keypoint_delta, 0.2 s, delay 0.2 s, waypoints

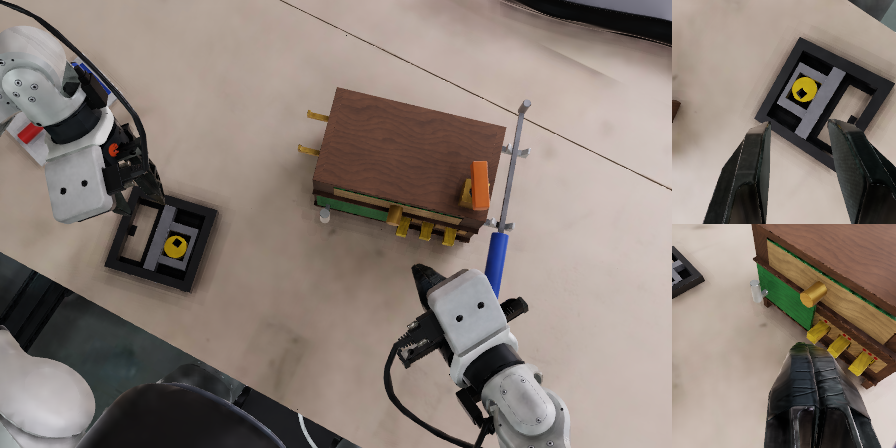R 80 719 91, -44 49 75, 86 0 51, 0. L -191 740 169, 34 82 -46, -93 24 -26, 31. Camera 832, 0 98 19, 100 0 0

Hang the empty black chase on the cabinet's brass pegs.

R499500501500501498500501498 L508506489447516533443529503
